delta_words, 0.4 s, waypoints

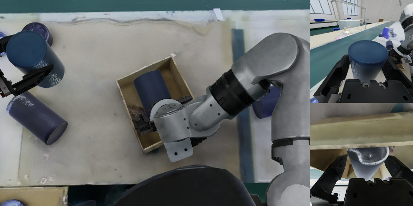R 15 684 142, -11 94 32, -93 1 -36, 82. L -194 511 204, 80 18 57, 58 -2 -81, 63. Camera 717, 0 97 23, 100 0 0

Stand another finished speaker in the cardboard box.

R left 1 near 2 ccw 1 close 3 L down 1 tipaway 0 close 15
